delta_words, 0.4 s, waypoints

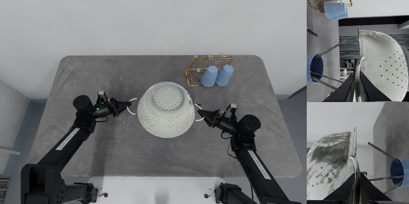R 197 640 262, -85 6 53, 7 100 0, 5. L -112 638 299, 95 6 29, 7 -100 -2, 6. Camera 870, -1 90 44, 100 1 0

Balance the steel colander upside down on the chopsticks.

R down 22 away 7 tipaway 1 cw 1 tipright 1 close 5 L left 6 down 23 away 7 tipaway 1 ccw 1 close 6
